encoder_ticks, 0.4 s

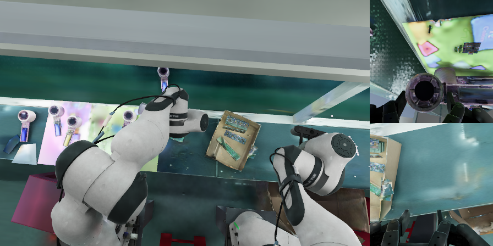R joints -24 -33 5 -166 4 132 -13, 304 -411 203, 0 0 -100, -18 -98 0, 48. L joints -38 22 6 -128 57 119 23, 487 207 106, 25 74 -62, -97 22 -13, 66. Camera 170 4 1181, 25 2 -97, 8 -100 0
1776,1669,2105,163,2092,3551,1903,48,1615,2304,2115,586,2696,3398,2315,66

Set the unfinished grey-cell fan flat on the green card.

1776,1669,2105,163,2092,3551,1903,48,1614,2243,2109,558,2664,3360,2360,26
